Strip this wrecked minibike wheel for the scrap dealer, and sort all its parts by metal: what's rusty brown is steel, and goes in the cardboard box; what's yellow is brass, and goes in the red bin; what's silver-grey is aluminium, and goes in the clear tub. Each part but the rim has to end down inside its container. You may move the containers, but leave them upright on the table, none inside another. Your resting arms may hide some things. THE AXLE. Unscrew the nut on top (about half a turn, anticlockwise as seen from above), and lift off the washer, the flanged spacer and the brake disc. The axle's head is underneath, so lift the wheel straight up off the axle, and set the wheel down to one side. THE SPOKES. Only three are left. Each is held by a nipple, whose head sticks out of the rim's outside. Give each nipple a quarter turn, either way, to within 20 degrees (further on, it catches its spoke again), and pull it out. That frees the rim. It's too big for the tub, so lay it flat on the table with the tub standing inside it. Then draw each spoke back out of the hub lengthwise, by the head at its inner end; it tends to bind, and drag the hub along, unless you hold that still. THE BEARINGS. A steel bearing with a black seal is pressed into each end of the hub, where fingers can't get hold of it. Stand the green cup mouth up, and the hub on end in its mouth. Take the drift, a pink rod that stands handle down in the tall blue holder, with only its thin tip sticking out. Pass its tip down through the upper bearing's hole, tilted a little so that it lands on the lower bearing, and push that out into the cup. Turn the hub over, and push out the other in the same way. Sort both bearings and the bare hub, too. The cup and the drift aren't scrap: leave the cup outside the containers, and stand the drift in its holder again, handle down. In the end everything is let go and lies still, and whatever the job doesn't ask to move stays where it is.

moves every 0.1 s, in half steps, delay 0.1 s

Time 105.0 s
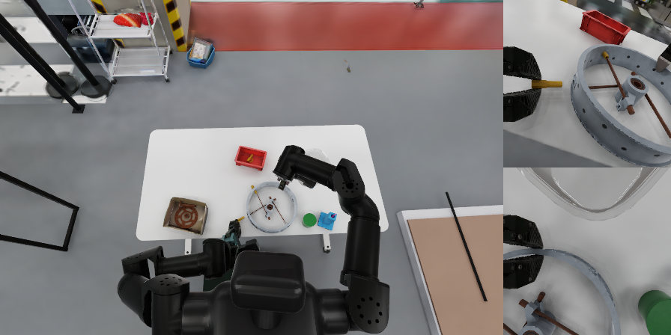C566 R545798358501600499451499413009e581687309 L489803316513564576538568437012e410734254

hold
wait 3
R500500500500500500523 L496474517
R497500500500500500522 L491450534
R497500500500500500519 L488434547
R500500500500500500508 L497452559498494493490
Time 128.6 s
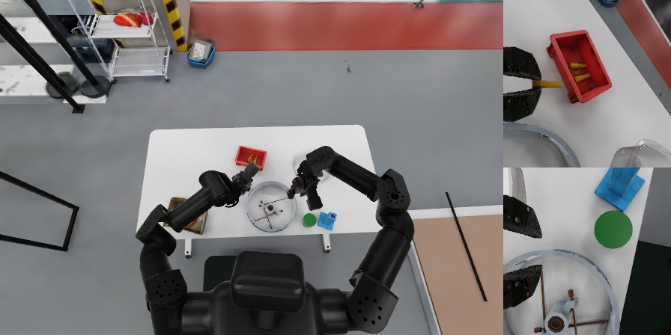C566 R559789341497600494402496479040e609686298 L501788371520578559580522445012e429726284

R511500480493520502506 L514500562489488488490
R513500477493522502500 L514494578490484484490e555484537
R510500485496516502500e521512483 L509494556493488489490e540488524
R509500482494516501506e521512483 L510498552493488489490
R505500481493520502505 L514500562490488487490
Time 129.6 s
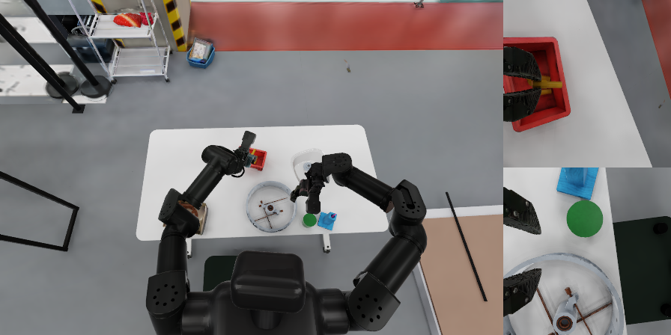C566 R563788333491599487401493514052e618688290 L506788395524582552590500457012e447716297

R518500465490536502507
R516500464489536504510 Le493490505
R518500465489538504507 Le493488505
R518500465490538502510 L493500502
R516498464490536502507
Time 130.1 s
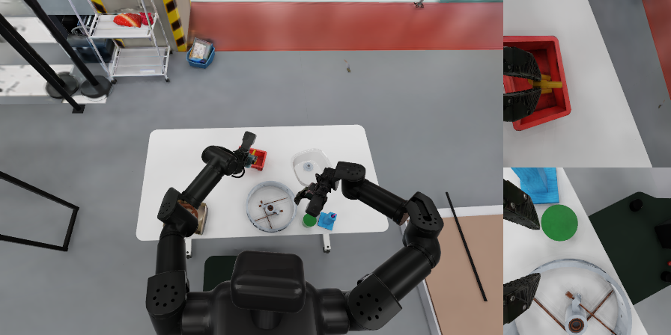C566 R567788326482597484414493550065e628688280 L506788395524582552591500458012e446716298

R515498466490536502510e529508454
R516500467488536503507e528510453
R508500478493520502505
R508498481496518502507
R506496479495522503506
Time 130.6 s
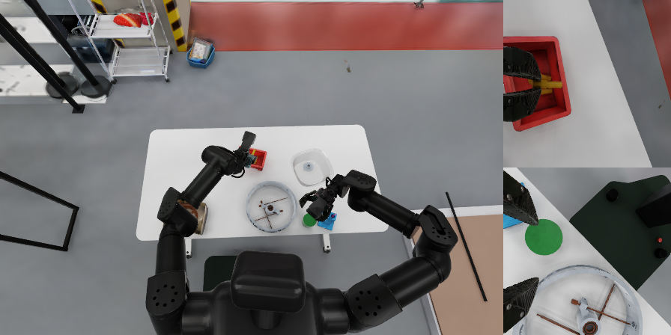C566 R570788320477596482428496570074e633689271 L506788395524582552591500458012e446715298

R510498478493524502500
R504500488496512502500 Le495488506
R503498490496510502506 Le495488506
R504498488496516502505 L496500502
R507498485496518502500
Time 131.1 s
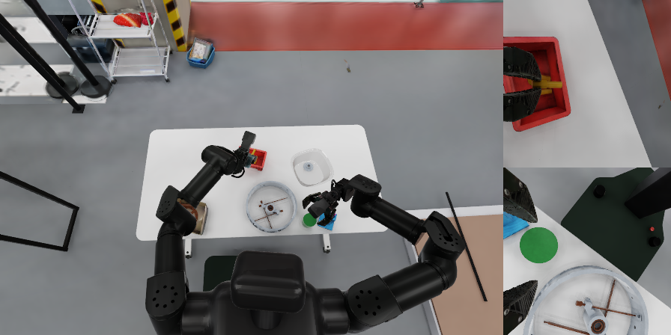C566 R572788317473595482440498580081e636688267 L506788395524582552591500458012e445714298

R507498482496516502500 L503502497
R506498487496512502500 L503504497
R502498491497506500500
hold
hold
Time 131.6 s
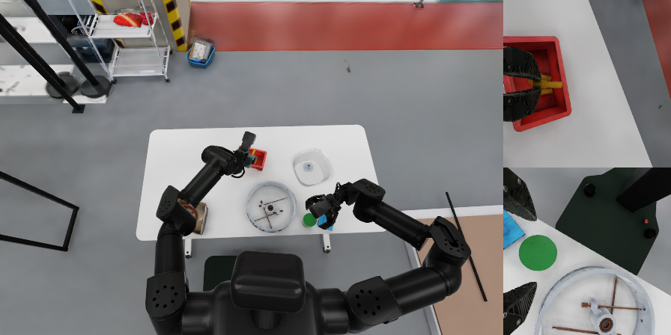C566 R573788314471594483448500586083e637688263 L506789395524582552591500458012e445714298

hold
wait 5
R499518502 L500514500
R497534503 L500524500
R498540499 L501530496
R500530497 L504526495
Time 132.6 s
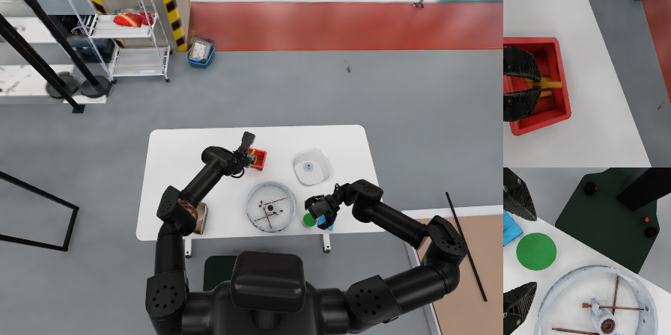C566 R572792315470594483449499586083e637689265 L506791396524582552591500458012e446714298

R500524497 L504522495
R500520497 L504520495
R500520497 L504522495
R500518500 L504520495
R501518498 L504520495
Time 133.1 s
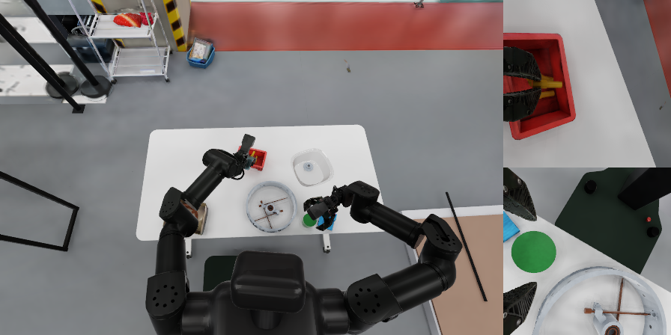C566 R572796315470594483449500586083e636690266 L506796396524582552591500458012e447716298

R500518497 L504520495
R500514497 L504516495
R498508499 L504508495e502494504
R500504500 L504504495e499492504
R501504498500498500460 L497500500500502503514
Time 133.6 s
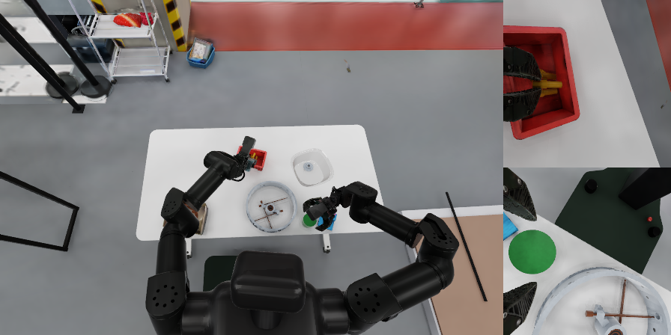C566 R572798315470594483449500586083e635691267 L506798395525582552591499458012e448716298

R501504498500498500460 L499500502499500502511
R501504498500500500460 L502500501500500500509
R498502499500500500460
R498502499500500500460
R498502499500500500460 L500502497
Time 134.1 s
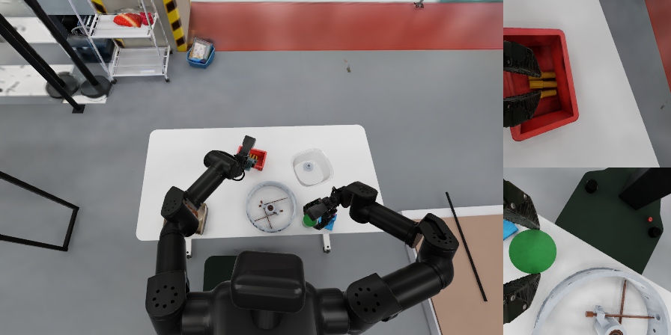C566 R573799315470594483448500586062e635691267 L506798395524582552591500458022e447715298

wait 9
L497472495503502500500
L496442489
L495438493504502498500
L489456476514506498510
L476472450522510498510
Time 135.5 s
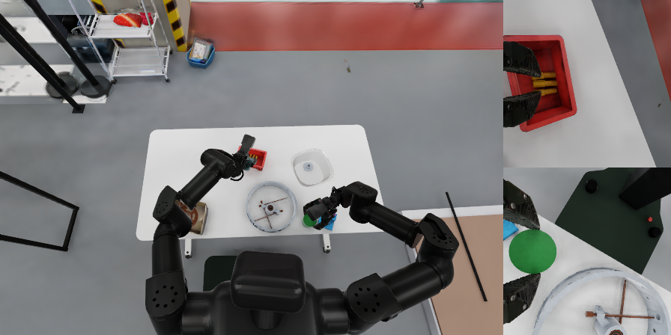C566 R573799315470594483448500586062e635691267 L505787392526579556590502456024e437716294

L471492431522512498508
L471494431522512498512
L474492430524512496510
L471496431522510498507
L471498431521510499511
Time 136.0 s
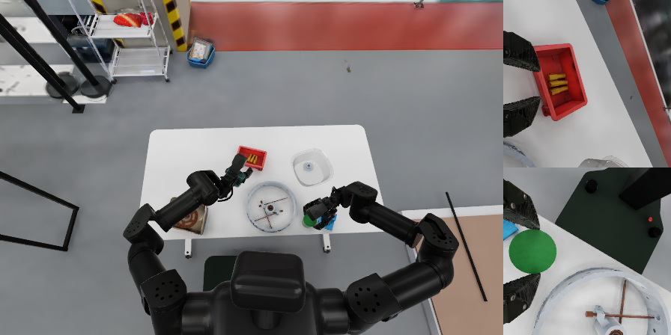C566 R573799315470594483448500586062e635691267 L498784376534564569585510448040e415721278

L472496429524512499509
L474496430522512498507e442502423
L473500428521512499511e447498422
L472496429524512499510
L473498432521512499507
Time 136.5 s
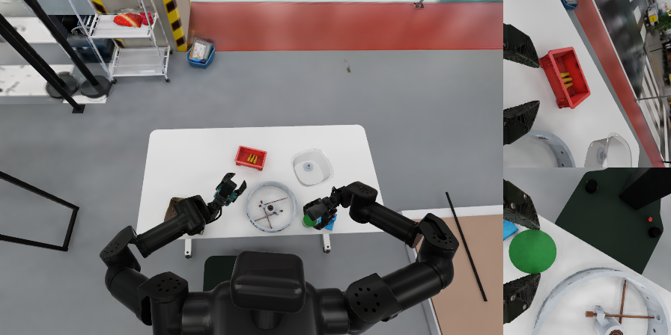C566 R573799315470594483448500586062e635691267 L492781362541549577580520444052e401721262

L473502428522512502512
L473498428525512504510
L477504436520510503508
L478502438522510505513
L473498435528510510510
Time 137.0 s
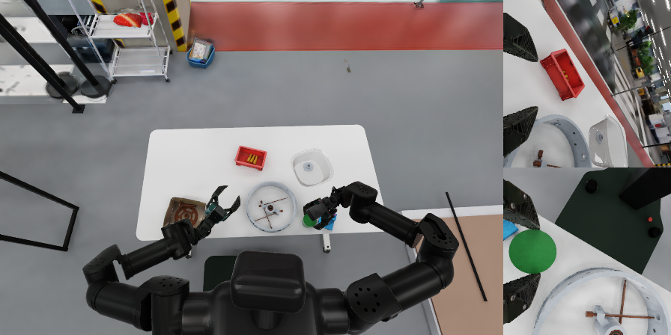C566 R573799315470594483448500586062e635691267 L486779346549532581574534442066e393716249

L478508447518508509508
L483510448520508511506
L480498445530510514500
L480508438529510521500
L483508445530508524500
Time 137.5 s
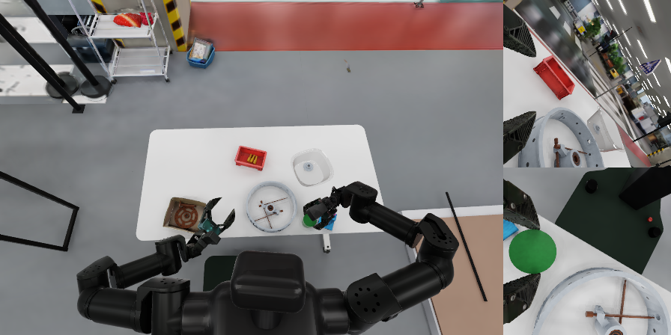C566 R573799315470594483448500586062e635691267 L481778331553516583563558449078e390713242

R498472499 L491508454528506525500e499504479
R498444499 L493512461527504527500e502508478
R492422507 L498508470527500527500
R486420514 L506506474526500528500
R460438514503506503490 L509506476521502525500
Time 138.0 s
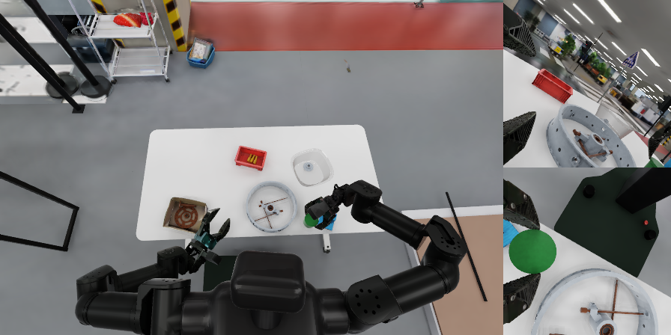C566 R572788313471594481448501586062e636688265 L479779322553507585544583466078e390714238

R439456515503512503490 L506506479518502522500
R434468509502508501490 L505504484516500518500
R431476509502506501490 L507504485516500518500
R426484512502510501490 L505504484516500518500
R420488510502510501490e474524538 L505504484516500518500
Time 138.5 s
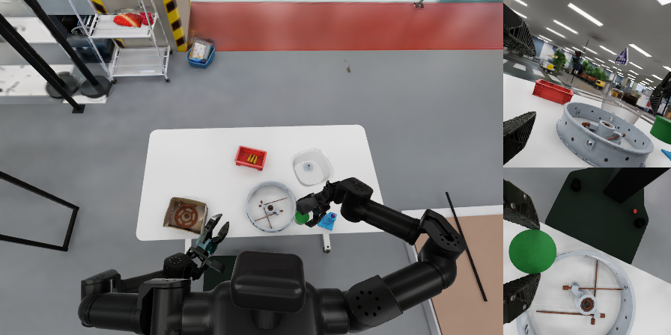C566 R559782315469594485457501590062e634688269 L479780318552504585529593478078e391716236

R421488509502510501490e472528539 L507504485515500517500
R418490506502510501490 L506504487513502513500
R421490506502508501490 L504504488511502512500
R420490507500508503490 L501506493519500528500
R423490507500510503490 L503504497527500542500
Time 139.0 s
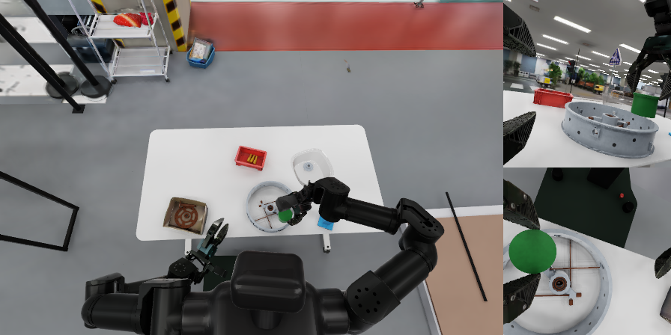C566 R540781317468594489467500594062e626694280 L480781315552500586513599492078e392719235

R421490509502510501490 L505502497528500545500
R421490506502510501490 L503504497527500547500
R418488506500510503490e443540536 L503504497527500547500
R421490509500510503490e438542532 L503502500526500544500
R421490509500512503490 L503500500527502542500
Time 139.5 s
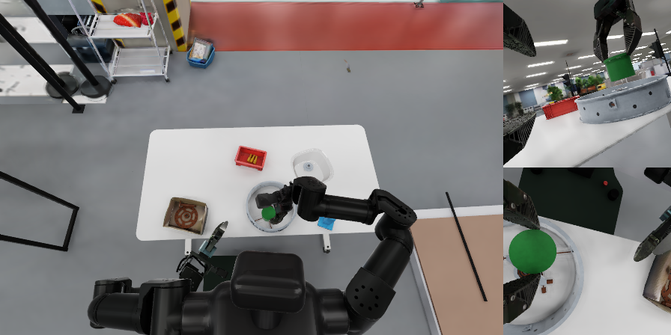C566 R520780319467594493478500598062e611702292 L480781315551501586468593518078e396724235

R421490509500512503490 L503502500528502545500
R420490507500510503490 L502504501528500545500
R420490507500510503490 L502502501528500545500
R421490506500512503490 L502502501528500545500
R427490508499510502490 L500500503526502541500
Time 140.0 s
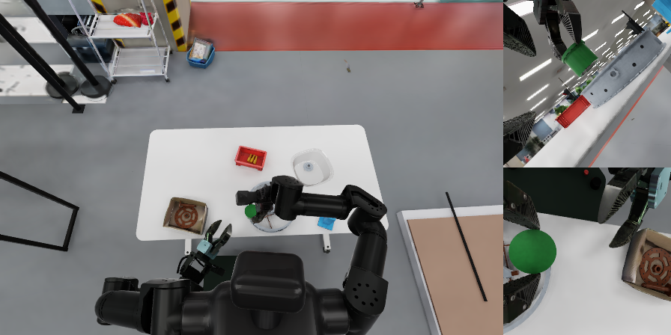C566 R501780321466594497489499599062e594709298 L480781314551501586435565538078e399727236

R451492504499506502490 L500500503517502527500e505504494
R461492507502506501490 L498500506514500521500e503504493
R464494507502506501490 L497502503514498521500
R459492503500504503490 L500502503514500521500
R469492506499506502490 L500502503509500517500
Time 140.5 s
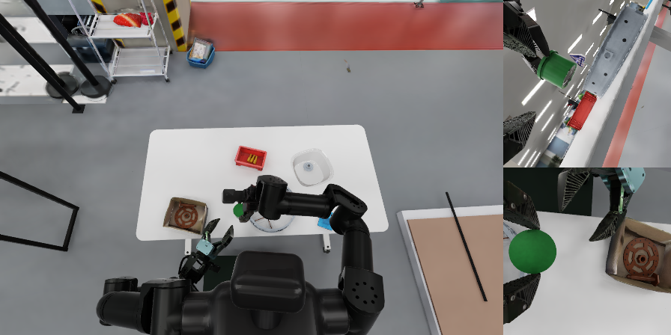C566 R491779321466594498494500600062e583713300 L480781314552500585424546546078e399728235

R475492506 L497502503507500513500
R478492505e484490507 L496500502508500512500
R481494505502502501490e488488508 L497502503507498511500
R483490509 L499504502505498509500
R482490506502502501490 L500502503505500509500
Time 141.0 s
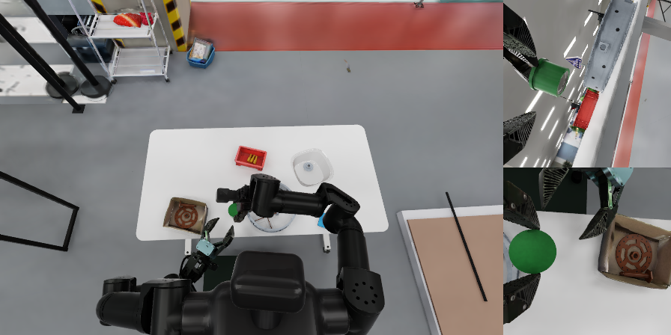C566 R486779322466594499497500600062e577713301 L480781314552500586419533549078e399728235

R484492507 L499502502505500509500
R489492504 L497500503521500535500
R495494503 L497502503537500560500
R496494505e502486507 L492498507524500540500
R496494505e502486507 L495494506507498511500
